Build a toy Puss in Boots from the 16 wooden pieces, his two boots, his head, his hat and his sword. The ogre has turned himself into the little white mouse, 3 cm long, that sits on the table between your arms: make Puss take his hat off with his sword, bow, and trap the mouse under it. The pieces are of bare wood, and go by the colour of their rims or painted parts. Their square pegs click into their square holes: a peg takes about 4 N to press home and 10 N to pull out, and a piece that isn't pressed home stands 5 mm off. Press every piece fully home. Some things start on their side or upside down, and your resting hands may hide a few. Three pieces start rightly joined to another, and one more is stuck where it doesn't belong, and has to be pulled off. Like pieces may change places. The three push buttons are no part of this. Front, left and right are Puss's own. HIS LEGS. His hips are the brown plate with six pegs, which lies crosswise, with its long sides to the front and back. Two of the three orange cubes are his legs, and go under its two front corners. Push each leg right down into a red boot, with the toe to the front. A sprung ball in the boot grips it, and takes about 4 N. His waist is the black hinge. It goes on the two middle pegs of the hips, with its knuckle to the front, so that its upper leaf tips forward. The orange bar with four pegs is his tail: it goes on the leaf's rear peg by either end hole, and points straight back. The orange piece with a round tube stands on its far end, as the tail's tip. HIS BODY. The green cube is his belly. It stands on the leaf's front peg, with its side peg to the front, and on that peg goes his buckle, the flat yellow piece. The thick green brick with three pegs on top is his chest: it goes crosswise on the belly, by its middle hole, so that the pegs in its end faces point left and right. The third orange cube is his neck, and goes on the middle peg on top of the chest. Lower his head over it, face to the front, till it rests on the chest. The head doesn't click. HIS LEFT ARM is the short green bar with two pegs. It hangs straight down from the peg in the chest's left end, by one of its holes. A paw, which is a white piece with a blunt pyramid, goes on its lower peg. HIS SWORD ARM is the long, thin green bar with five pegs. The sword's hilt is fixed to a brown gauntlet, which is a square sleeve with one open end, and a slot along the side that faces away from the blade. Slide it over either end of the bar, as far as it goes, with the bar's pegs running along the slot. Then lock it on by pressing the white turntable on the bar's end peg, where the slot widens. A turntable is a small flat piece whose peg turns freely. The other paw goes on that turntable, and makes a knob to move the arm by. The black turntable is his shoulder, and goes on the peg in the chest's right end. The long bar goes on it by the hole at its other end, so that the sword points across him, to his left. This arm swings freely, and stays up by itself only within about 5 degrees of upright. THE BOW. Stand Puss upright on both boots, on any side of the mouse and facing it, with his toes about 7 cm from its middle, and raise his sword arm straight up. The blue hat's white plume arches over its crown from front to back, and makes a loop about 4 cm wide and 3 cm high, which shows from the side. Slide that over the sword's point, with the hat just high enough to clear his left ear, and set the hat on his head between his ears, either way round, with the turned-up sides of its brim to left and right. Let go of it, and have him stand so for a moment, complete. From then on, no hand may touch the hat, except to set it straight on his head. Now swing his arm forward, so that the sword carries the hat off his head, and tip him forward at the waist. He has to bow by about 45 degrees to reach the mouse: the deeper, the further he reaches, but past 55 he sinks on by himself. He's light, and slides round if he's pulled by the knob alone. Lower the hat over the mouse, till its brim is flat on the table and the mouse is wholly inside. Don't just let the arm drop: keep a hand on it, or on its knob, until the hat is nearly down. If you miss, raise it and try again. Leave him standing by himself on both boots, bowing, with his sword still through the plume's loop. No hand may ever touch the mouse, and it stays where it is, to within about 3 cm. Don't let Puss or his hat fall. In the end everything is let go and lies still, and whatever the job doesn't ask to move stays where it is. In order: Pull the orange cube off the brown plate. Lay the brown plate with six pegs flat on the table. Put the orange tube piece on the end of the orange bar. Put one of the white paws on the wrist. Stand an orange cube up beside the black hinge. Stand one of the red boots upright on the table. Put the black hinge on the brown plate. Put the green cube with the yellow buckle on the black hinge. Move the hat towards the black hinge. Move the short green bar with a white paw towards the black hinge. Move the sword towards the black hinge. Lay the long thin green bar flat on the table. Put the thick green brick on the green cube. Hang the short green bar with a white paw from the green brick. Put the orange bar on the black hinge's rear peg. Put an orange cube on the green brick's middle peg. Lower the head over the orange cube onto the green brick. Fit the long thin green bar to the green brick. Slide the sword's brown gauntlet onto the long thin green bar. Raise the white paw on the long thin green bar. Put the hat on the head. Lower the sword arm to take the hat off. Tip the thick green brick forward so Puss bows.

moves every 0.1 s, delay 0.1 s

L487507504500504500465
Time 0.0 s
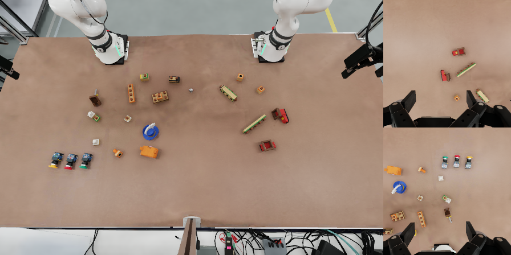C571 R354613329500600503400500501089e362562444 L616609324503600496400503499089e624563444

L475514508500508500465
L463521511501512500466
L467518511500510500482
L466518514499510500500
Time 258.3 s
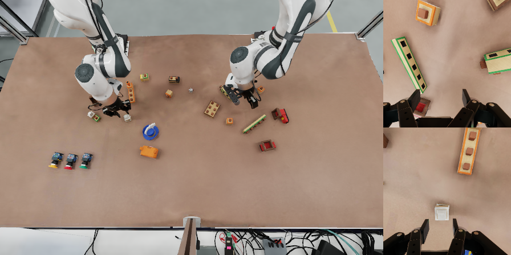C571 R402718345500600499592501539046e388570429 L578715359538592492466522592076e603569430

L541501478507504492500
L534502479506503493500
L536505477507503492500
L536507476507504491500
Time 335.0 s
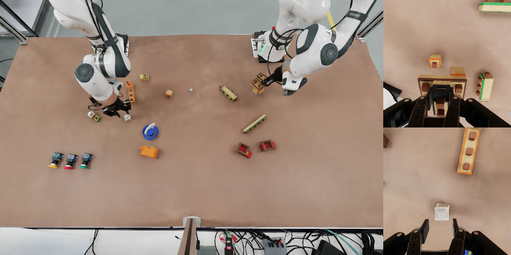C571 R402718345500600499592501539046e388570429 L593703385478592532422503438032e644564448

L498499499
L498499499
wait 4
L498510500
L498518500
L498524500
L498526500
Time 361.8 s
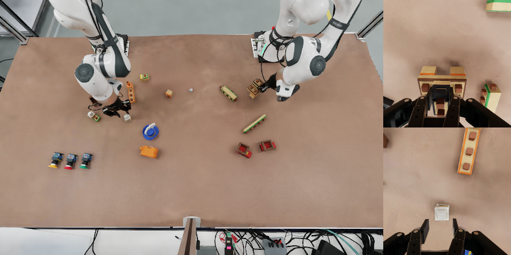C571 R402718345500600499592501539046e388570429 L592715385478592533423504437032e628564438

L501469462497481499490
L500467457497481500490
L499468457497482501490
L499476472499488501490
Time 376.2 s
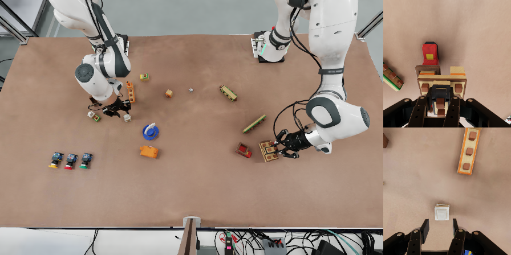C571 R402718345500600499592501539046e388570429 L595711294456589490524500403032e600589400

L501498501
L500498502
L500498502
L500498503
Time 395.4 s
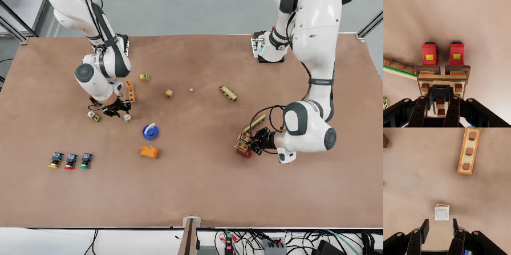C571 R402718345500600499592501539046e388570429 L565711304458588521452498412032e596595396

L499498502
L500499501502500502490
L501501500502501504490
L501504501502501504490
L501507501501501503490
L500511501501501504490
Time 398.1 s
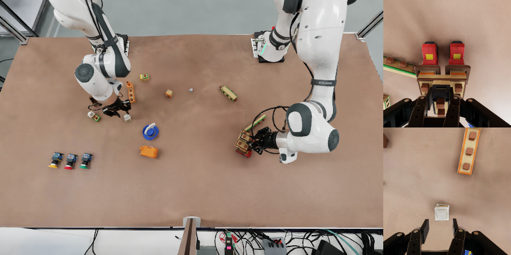C571 R402718345500600499592501539046e388570429 L566710305455586522452497412032e598595395

L500498497
L500500498
L500501498
L500501498
L500501498
L500501498
L500501498
L500501497
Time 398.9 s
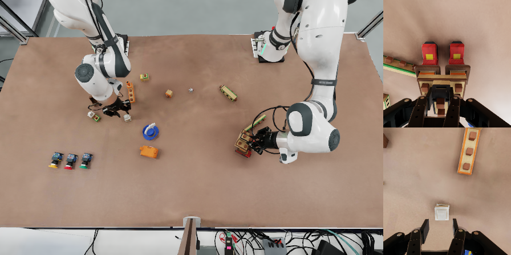C571 R402718345500600499592501539046e388570429 L566709305454586523452498412032e598594396

L500501496
L499502496
L498503497
L498505498
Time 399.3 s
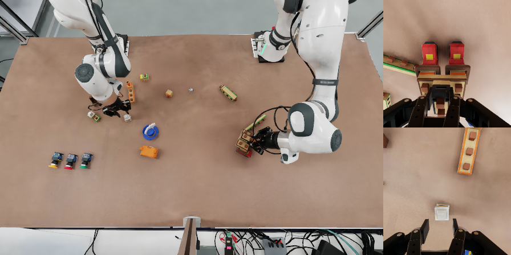C571 R402718345500600499592501539046e388570429 L566709305455586523452498412032e598595395

L498505498
L498503499
L499501498
hold
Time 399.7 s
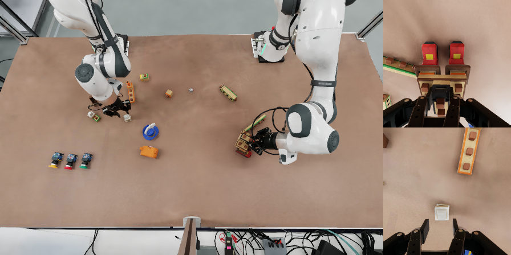C571 R402718345500600499592501539046e388570429 L566710305456587523451499413032e597596395

hold
hold
hold
hold
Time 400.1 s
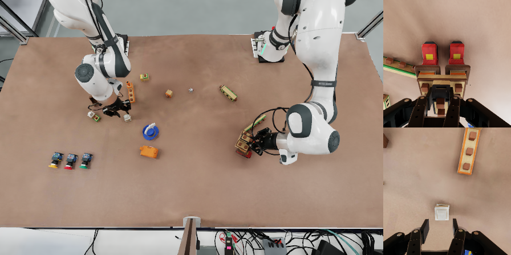C571 R402718345500600499592501539046e388570429 L566710304455586523452498412032e597596395

hold
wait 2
L501489501
L502478500
L502474500
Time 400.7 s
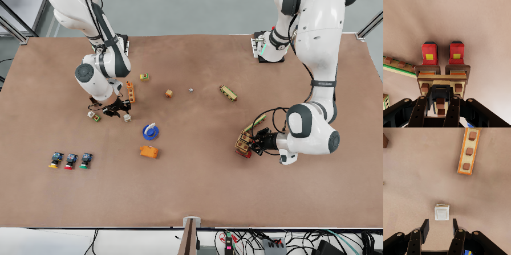C571 R402718345500600499592501539046e388570429 L566709304455586523452498412032e598595395

L503473501
L502478503
L503484505
L503491506
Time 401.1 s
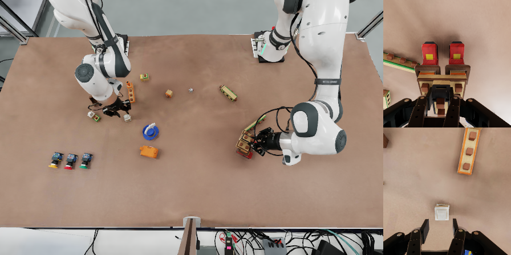C571 R402718345500600499592501539046e388570429 L566704302454586522452497412032e598594396

L503495506
L503496506
L503496506
L503496506
L503496506
L503496506
L503496506
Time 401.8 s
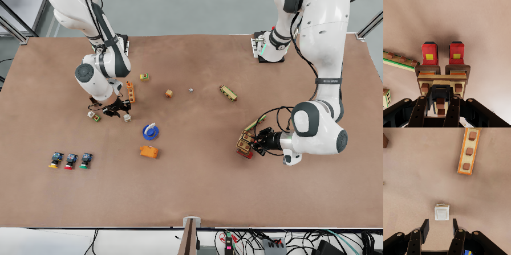C571 R402718345500600499592501539046e388570429 L566703303454586522452497412032e599594396

L502496506
L501497505
L500499504
L500500502
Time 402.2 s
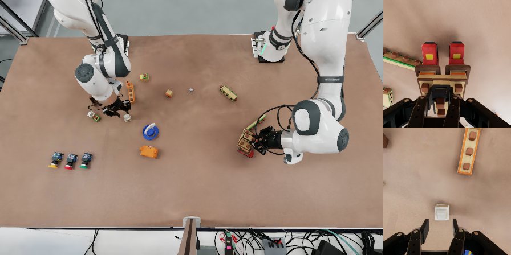C571 R402718345500600499592501539046e388570429 L566702304455586523452498412032e599593397

hold
L500502499
L500502498
L500501497
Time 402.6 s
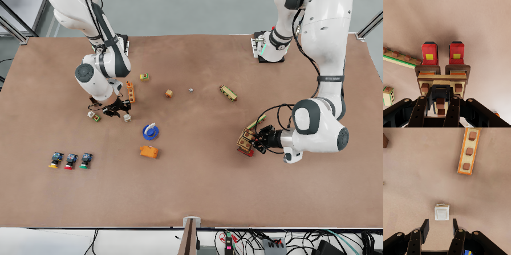C571 R402718345500600499592501539046e388570429 L566702305455586523452498412032e599592397

L500501497
L500501497
L500501497
L500501498
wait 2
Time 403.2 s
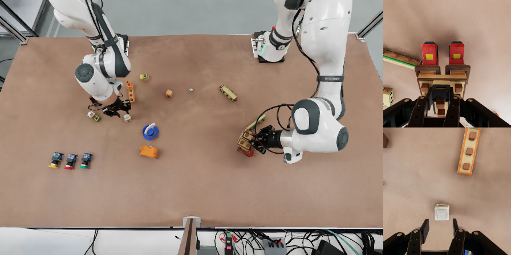C571 R402718345500600499592501539046e388570429 L566702304455586523452498412032e599592398

hold
L492486513498506499490
L484472527497512498490
L476468539496514498490
L472469547497514499490
L474475551497513499490
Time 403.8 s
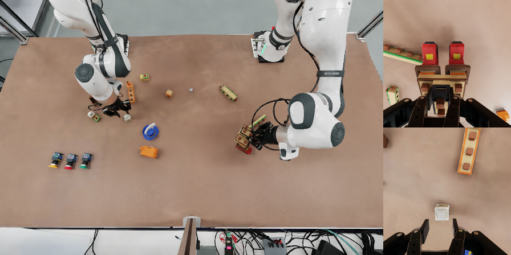C571 R402718345500600499592501539046e388570429 L560696311460588525443498418032e598588402

L485486539498509500490
L487491538498508500490
L486493538498508500490
L483493542498510500490
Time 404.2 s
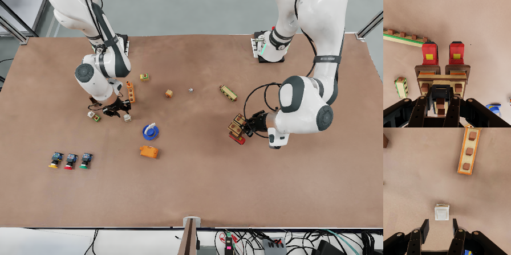C571 R402718345500600499592501539046e388570429 L554692322464589528436498423032e598581410

L485493534498508500490
L484492535498508501490
L483492537498508500490
L481491541498509500490
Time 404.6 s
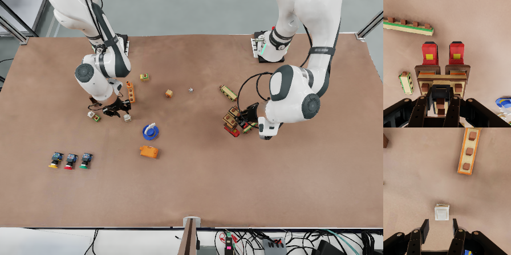C571 R402718345500600499592501539046e388570429 L549691332467590530430498429032e599577416

L485492533498507500490
L484492535498507500490
L484493536498507500490
L481493541499507500490
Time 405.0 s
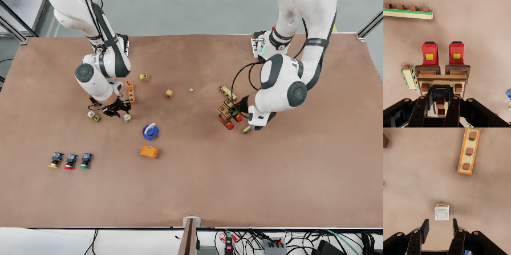C571 R402718345500600499592501539046e388570429 L543689342470590531424497436032e600574421

L485494532499505500490
L484494534499505500490
L484494535499506500490
L481494540499507499490
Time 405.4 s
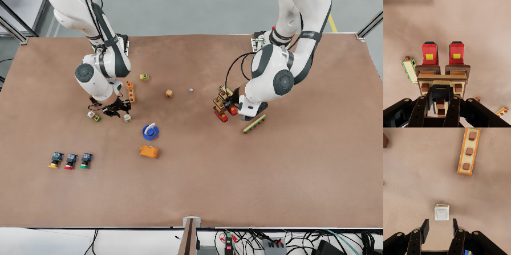C571 R402718345500600499592501539046e388570429 L537689352473591533419497441032e601571426

L486494531499505500490
L484494533499505500490
L484494534499505500490
L481495539499506499490
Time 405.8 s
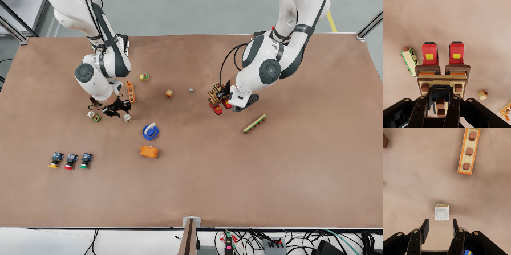C571 R402718345500600499592501539046e388570429 L531688362476591534415497447032e602570430

L485495531499505500490
L484495532500505500490
L484496533500506500490
L482497537500507499490
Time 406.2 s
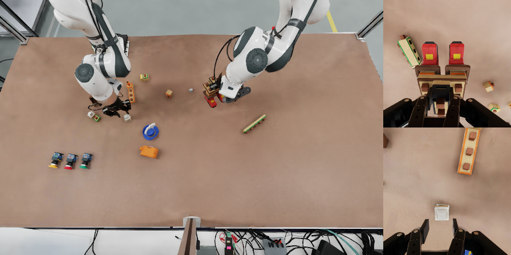C571 R402718345500600499592501539046e388570429 L525688373479591536411497454032e602568433

L485497529499505499490
L484497531499505500490
L483497533499505500490
L481497538500506500490
